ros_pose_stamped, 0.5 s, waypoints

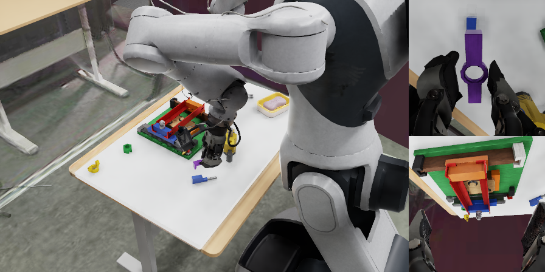R 436 -152 165, 5 37 -93, -99 15 1, 108. L 250 138 82, 15 21 -97, 80 -59 -1, 30. Camera -219 846 883, 43 -64 -64, -83 -56 0
right_pose: {position: {x: 0.4362, y: -0.1520, z: 0.1654}, orientation: {x: -0.638, y: 0.746, z: 0.128, w: 0.143}}
right_gripper: {position: 0.1078}
left_pose: {position: {x: 0.2497, y: 0.1379, z: 0.0816}, orientation: {x: -0.885, y: -0.447, z: -0.115, w: 0.063}}
left_gripper: {position: 0.0296}

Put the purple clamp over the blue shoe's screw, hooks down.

right_gripper: {position: 0.1095}
left_pose: {position: {x: 0.3852, y: 0.1038, z: 0.1333}, orientation: {x: -0.974, y: -0.179, z: -0.134, w: 0.024}}
left_gripper: {position: 0.0000}
